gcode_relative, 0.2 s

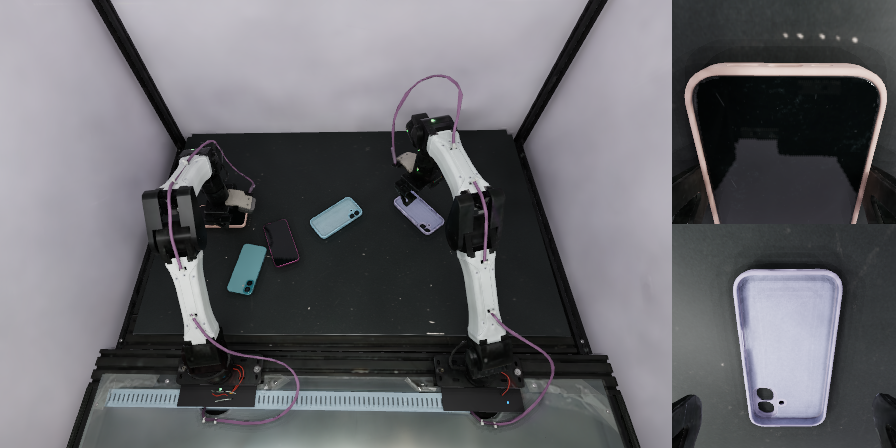R 461 -202 83, -1 0 -100, 62 -79 -1, 93. L 436 359 19, -1 1 -100, -100 0 1, 76. Camera -156 -1 940, 52 3 -86, 1 -100 -3

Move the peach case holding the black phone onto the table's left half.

T1 G91 G1 X0.0 Y0.0 Z0.0 A0.0 B0.0 C0.0 S93.1
T2 G91 G1 X-1.0 Y0.2 Z-1.8 A0.0 B0.2 C0.0 S34.4
